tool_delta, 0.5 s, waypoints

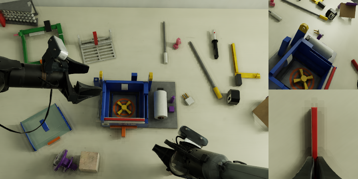R 158 826 135, 8 99 10, 83 -1 -56, 5. L -93 652 326, 86 48 19, 41 -40 -82, 99. Camera 849, 3 91 42, 100 -4 0

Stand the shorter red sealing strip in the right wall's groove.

R505501455501500500495 L499500499499500501501
